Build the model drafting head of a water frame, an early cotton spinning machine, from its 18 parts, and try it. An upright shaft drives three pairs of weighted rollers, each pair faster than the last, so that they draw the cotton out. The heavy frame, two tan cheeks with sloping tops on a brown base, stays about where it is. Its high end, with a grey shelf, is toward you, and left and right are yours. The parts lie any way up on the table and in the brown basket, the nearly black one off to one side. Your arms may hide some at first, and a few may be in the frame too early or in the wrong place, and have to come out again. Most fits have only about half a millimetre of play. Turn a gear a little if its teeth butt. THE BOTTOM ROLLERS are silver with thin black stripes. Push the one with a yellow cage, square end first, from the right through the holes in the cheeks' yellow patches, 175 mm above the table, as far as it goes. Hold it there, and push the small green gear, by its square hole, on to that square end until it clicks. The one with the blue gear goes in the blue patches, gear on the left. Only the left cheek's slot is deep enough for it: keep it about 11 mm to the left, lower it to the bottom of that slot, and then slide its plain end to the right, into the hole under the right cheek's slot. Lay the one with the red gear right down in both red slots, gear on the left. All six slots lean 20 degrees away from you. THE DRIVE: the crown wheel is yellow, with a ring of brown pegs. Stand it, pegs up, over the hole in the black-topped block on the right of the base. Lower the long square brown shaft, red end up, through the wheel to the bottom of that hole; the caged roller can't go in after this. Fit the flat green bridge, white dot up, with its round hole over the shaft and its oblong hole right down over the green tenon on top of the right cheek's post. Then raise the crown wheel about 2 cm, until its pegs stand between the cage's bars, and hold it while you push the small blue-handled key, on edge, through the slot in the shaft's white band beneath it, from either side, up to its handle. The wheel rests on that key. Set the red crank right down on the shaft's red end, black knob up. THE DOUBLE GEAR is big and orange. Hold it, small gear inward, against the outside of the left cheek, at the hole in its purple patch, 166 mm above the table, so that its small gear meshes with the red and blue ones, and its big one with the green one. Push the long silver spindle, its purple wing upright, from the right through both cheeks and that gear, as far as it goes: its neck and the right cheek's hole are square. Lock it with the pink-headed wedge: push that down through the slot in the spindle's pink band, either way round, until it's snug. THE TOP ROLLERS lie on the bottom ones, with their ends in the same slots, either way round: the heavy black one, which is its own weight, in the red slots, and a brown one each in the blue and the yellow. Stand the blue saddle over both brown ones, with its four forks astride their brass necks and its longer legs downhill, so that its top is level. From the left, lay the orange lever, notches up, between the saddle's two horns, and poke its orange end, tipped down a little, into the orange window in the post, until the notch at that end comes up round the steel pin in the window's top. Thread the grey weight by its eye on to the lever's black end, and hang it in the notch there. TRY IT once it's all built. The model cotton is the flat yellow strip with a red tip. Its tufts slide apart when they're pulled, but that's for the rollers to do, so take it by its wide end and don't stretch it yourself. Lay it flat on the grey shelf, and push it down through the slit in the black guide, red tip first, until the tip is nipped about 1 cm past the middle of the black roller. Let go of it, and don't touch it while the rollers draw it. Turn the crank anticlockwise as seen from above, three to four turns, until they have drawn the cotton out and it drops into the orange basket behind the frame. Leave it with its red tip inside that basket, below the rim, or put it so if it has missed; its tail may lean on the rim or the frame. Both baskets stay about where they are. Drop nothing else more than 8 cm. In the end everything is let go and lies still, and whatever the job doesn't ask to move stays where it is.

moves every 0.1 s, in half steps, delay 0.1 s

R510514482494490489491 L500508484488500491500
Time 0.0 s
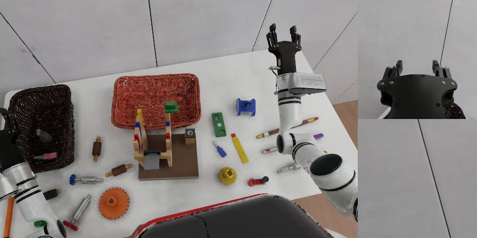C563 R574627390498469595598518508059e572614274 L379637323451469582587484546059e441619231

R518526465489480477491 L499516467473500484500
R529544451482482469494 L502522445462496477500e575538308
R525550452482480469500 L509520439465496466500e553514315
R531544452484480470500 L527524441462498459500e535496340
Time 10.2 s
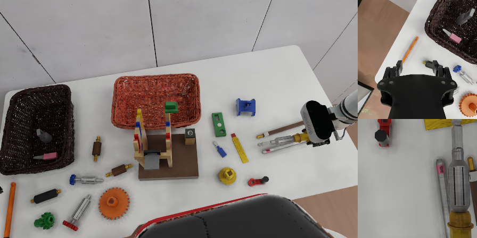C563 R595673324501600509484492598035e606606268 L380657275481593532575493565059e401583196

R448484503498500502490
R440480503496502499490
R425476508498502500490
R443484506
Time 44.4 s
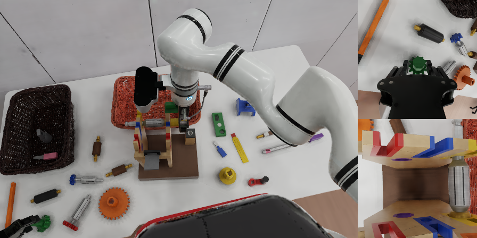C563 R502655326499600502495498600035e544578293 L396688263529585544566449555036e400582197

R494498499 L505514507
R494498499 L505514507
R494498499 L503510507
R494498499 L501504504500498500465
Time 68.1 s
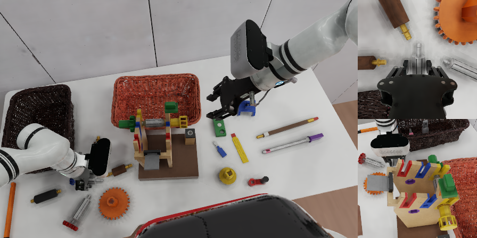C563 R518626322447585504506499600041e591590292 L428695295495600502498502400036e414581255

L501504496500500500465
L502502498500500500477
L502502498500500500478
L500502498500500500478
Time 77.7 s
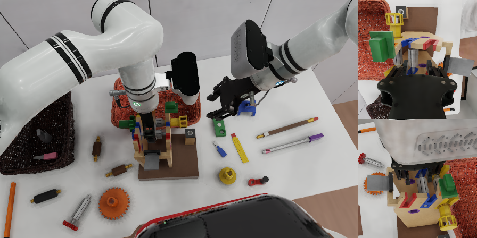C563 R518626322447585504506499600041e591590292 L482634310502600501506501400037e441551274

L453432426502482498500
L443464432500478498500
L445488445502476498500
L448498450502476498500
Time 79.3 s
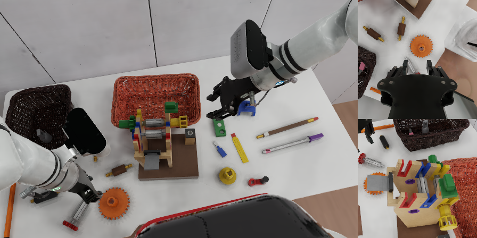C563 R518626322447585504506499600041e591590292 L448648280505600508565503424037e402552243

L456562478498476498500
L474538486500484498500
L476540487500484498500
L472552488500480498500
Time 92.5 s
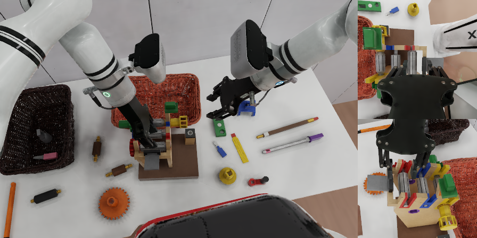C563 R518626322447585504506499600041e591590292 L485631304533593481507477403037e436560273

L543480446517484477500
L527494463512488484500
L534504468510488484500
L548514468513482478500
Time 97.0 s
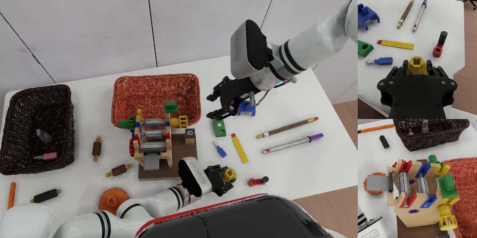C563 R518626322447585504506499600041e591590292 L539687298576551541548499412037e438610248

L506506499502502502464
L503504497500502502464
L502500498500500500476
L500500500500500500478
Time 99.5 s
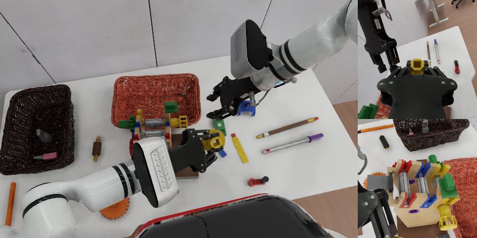C563 R518626322447585504506499600041e591590292 L517618300581535548526552419024e408596229

L441428506535512508490
L439446507533510509490
L439456509529510506490
L442472504526510504490e516558436
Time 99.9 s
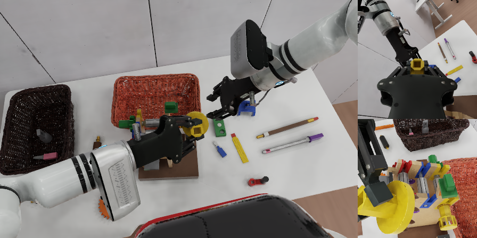C563 R518626322447585504506499600041e591590292 L506605301583527548512576436024e400585224

L447484501526512502490
L447500501530512503490
L446506502530512503490
L449522501528512502490
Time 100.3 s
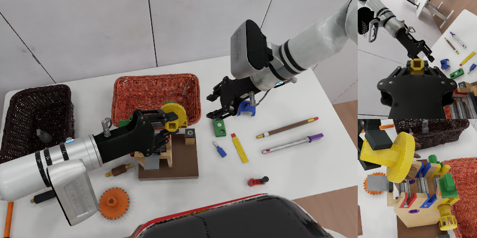C563 R518626322447585504506499600041e591590292 L495604302587520545502589455024e404595216

L450530503530512503490
L471520502516508500490
L480520500513506497490
L480526498518508500490
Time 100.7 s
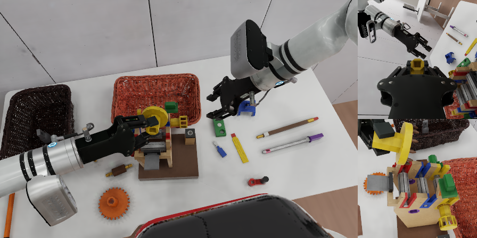C563 R518626322447585504506499600041e591590292 L487609302590515542497596472024e409602215

L479530502515506499490
L487518501513504497490
L495504495522504493490
L501496488531506488490
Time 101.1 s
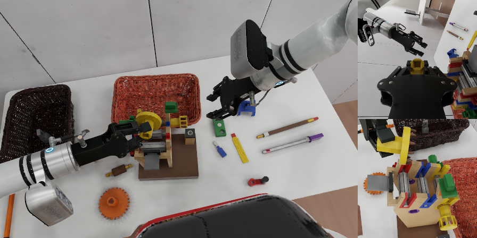C563 R518626322447585504506499600041e591590292 L484613302591509540497599486024e413606216

L501494486532506485490
L503492486533506483490
L505490487534506483490
L505488487534508485490
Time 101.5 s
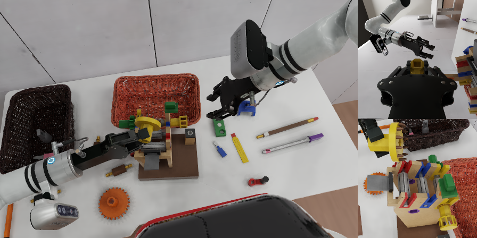C563 R518626322447585504506499600041e591590292 L484613298593490536506599512024e419611219

L503488486534508485490
L503488486534508485490
L504492493519506490490
L504494499505502495490
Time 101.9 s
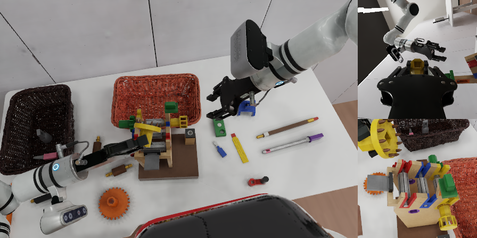C563 R518626322447585504506499600041e591590292 L484612296593476528515594532024e423613226

L502496502
hold
hold
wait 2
R488492491487504505518
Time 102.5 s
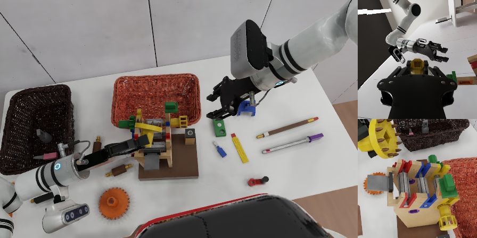C563 R518626322447585504506499600041e590590292 L485611296593475528515593532024e424613227

R478484481475510511518
R472480477470512516512
R473482476468512515500
R472482477468512515500
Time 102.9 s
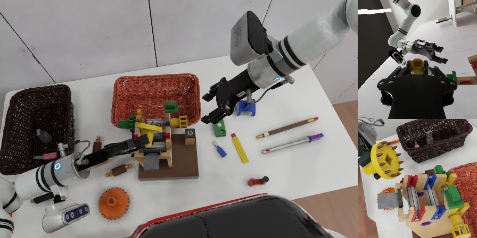C563 R513622319439579492514520597058e588590293 L485611296593475528515593532024e424613227

R470480477468512515500
R472482477468512513500
R472482477468512513500
R472482477468512515500
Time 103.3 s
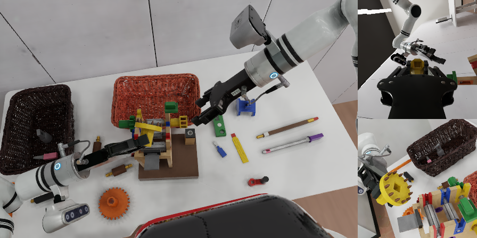C563 R508618314431570482519542588058e586591292 L485611296593475528515593532024e424613227

R472484479468512515500
R472484479468514515500
R472484479468514515500
R473484482470512516500
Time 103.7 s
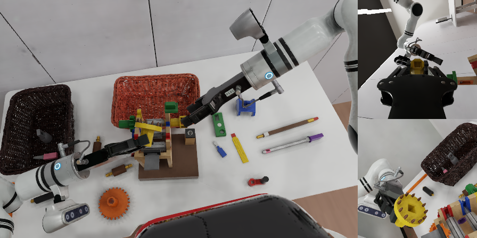C563 R502615310422557475522563574058e584595291 L485611296593475528515593532024e424613227

R473484482468512515500
R473484482468514515500
R473486482468514515500
R482492488481508510500
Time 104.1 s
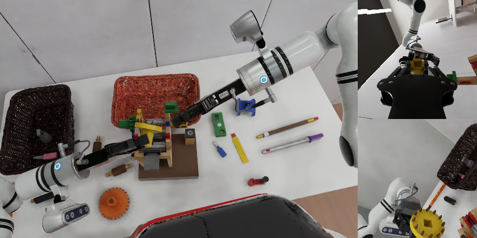C563 R498612307415544472521578558058e583600288 L485611296593475528515593532024e424613227

R484492490484506509500
R484488490482508508500
R484490490481508510500
R489494494490504506500
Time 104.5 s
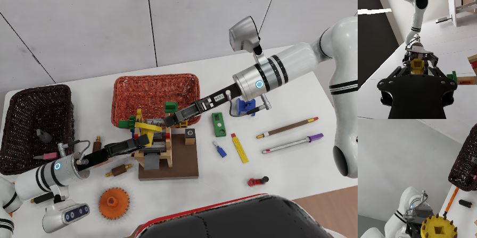C563 R494610305411534471519587545058e582604284 L485611296593475528515593532024e424613227

R491494494490504506500
R489492494486506507500
R487494493484506507500
R487492493486506507500
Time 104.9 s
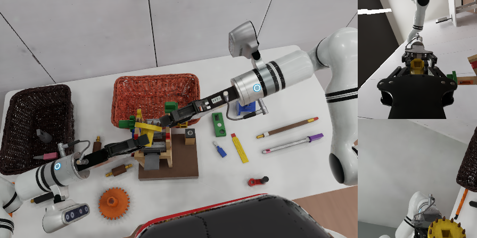C563 R493609304409529472517591538058e581607282 L485611296593475528515593532024e424613227

R491492494490506506500
R497496497495502503500
Re508498500
Re510498500
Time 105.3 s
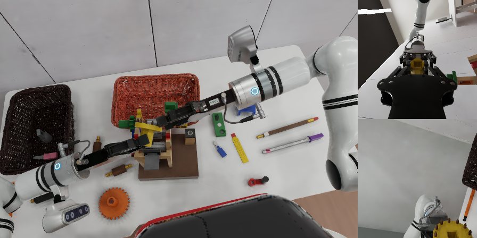C563 R491608303407525472515593532058e580609280 L485611296593475528515593532024e424613227

hold
hold
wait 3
R484504497
R473506494500502500500
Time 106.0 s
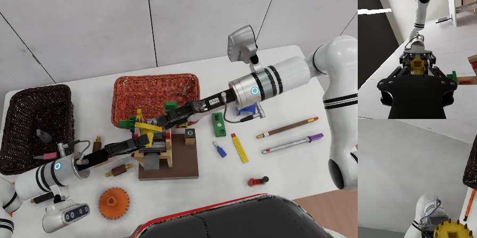C563 R490609303407525473515593532058e581609280 L485611296593475528515593532024e424613227

R469506491
R481502494
R485502495500502500500
R485502495
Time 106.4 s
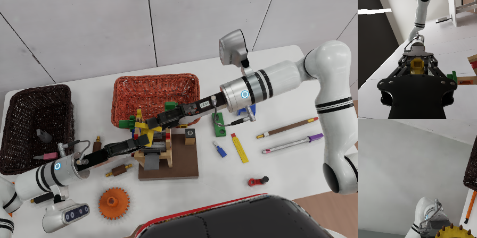C563 R486609302407525474516593532058e579610279 L485611296593475528515593532024e424613227

R485504495
R489502495e511500498
R487502495e512498501
R488502499
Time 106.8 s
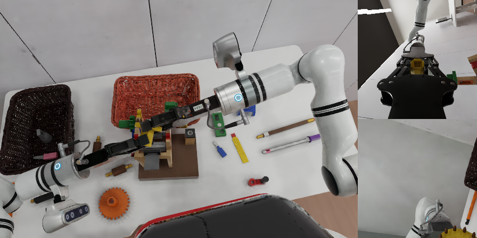C563 R483610301407525474516593532058e579610278 L485611296593475528515593532024e424613227

R488502497
R493502496500500502460
R497500497500500502460
R498500498500500500460
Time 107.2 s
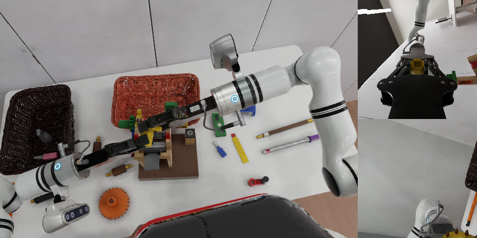C563 R482611301406524474515594532054e579610278 L485612296593475528515593532024e424613227

R498498500500500500460
R498498500500500500460
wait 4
L500498498500500500514
L500498498500500500512
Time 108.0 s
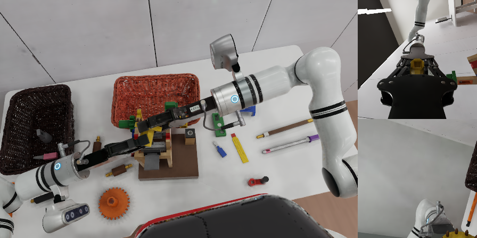C563 R482610301406524474516594532054e579611278 L485611296593475528515593532024e424613227

L500500498500500500510
L500506500
L500504500
hold
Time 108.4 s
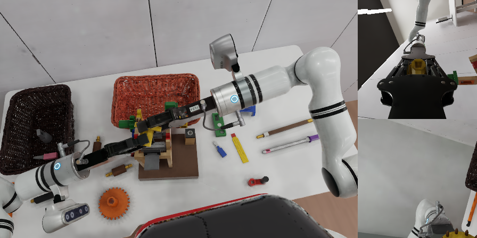C563 R482610301406524474516594532054e579611278 L485611296593475528516593532034e424613227

hold
L483510484
L468516470
L474512478
L476510480
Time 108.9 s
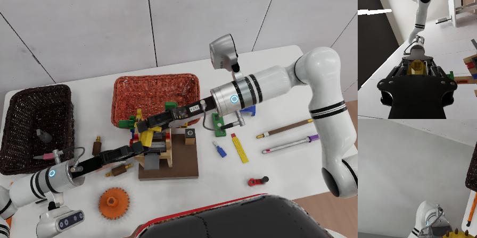C563 R482610301406524474516594532054e579611278 L481613292593475528515594532034e423613225

L474510478
L472512477
L484504488
L486504491
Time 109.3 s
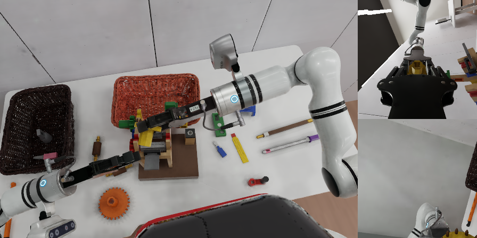C563 R482610301406524474516594532054e579611278 L477615288593475528515594532034e422612224

L486504489
L486504489
L488504491
L486504491
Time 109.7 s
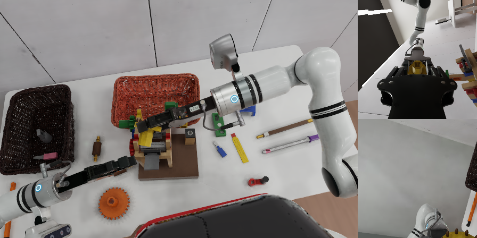C563 R482610301406524474516594532054e579611278 L475616286593475528516593532034e421612224

L488504491
L488504491
L493502494
hold
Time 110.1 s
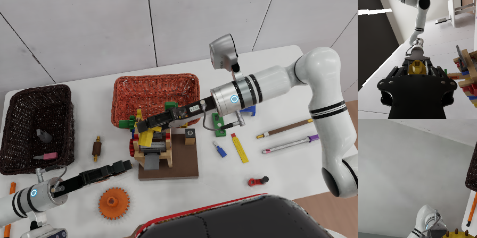C563 R482610301406524474516594532054e579611278 L473617285593475528516594532034e420611224

hold
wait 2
R526516502515502495490 L485504503489494494500
R553532503528504492490 L474510505478488487500
R546530506520504492490 L477512503484488488500
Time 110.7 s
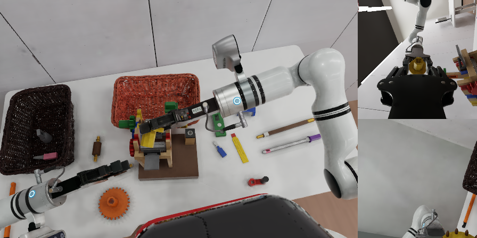C563 R486613301407529478518589542054e581611276 L470618285591474533518595526034e420612222

R543536509520504492490 L476514505484486488500
R548544513529504490490 L470514506477484483500
R541536509518506492490 L477512503482488488500
R538538513520506492490 L475512503482488488500
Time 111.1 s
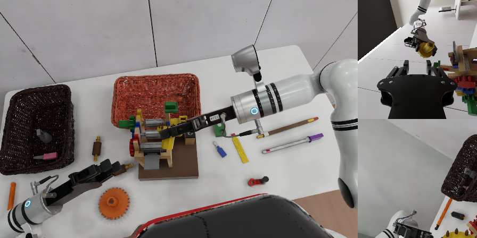C563 R494620303408537485524581554054e587613272 L465620286585471544525596516034e422613217

R545546518529504490490 L468514507479484485500
R536536514520504492490 L474512505484486488500
R533538518520506492490 L474512505484486488500
R538548523528506492490 L466516507477484485500
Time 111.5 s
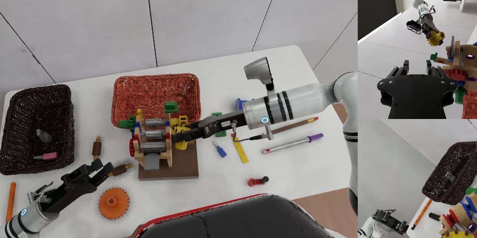C563 R501627306410543495529568567054e591615267 L460622287578470555532594506034e423614212

R529538517518504494490 L472514504484488488500
R527538518518504494490e519506471 L471514504484486488500
R531548527528506492490e518508463 L464516506477484485500
R528538521518506492490 L472514504484488488500
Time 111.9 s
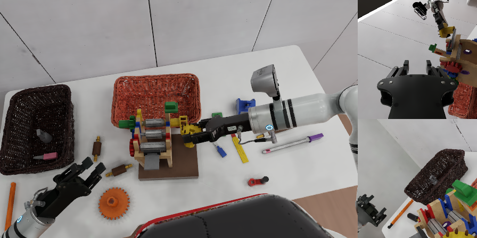C563 R507636311413548506534553578054e594617261 L454626288569472567541591495034e425615206

R524538522518506492490 L471514504484486488500
R527548528531504490490 L462516506477484485500
R522540521520506494490 L469514503484488490500
R518540520517506496490 L467516503484488490500
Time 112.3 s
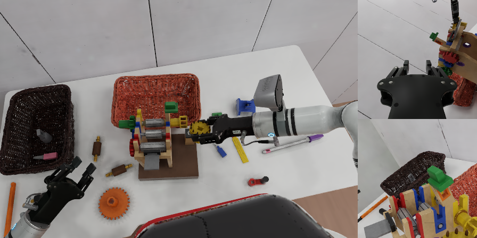C563 R512644315416551516539538584054e595619254 L448628289561475575549586489034e427615200

R518550531528504492490 L456520507477484485500
R516540522516506493490 L464514504486486491500
R512536521515506495490e506502475 L467514503486488491500
R511538525522504495490e506502473 L464516506482488488500
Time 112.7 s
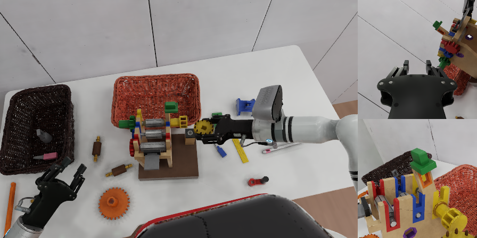C563 R514651320418551526542521588054e594620248 L441631290552480583558580483034e428614195

R517544524518506494490 L462516504484486490500
R510534521515506495490 L469512503488488491500
R501528513511504496490 L473510502489492494500
R502524511509504498490e508498490 L479510502491494494500
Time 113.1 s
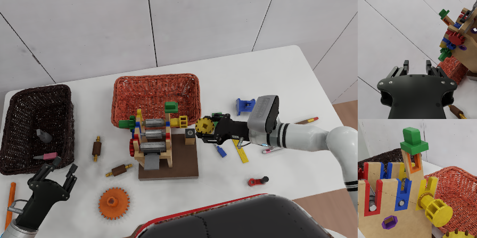C563 R516657324421551534545509589054e594621245 L435634291546485588564574480034e429614192

R502520509507502497490e515494495 L483508502493494496500
R508518510507502497490 L485506501493494496500
R506516511507502497490 L485506501495496497500
R501516506504502499490 L486506499495496497500
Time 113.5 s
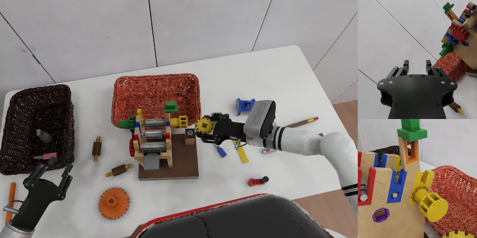C563 R516661327423550539546502589054e595621243 L432635292542488590567571478034e429613190

R501514506504502499490e511496496 L487506501495496497500
R501512504504502499490e516494500 L490504500
R507508504 L494504501
R506504501
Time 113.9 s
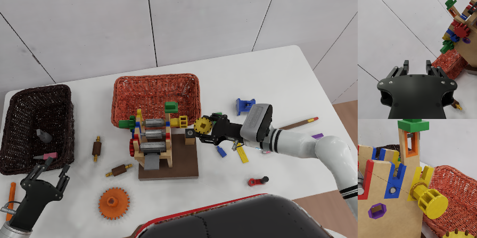C563 R516663328423549541547499588054e595620243 L430636292540490591568570478034e429613190

R502504498
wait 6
R492502500500502502490
R484506500
R472504498
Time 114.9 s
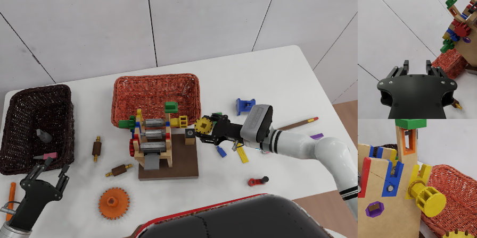C563 R515664328423549542548500588054e595621243 L430636292540490591568570478034e429613190

R469500499
R471496500e508496512
R477496501e513494513
R487496503
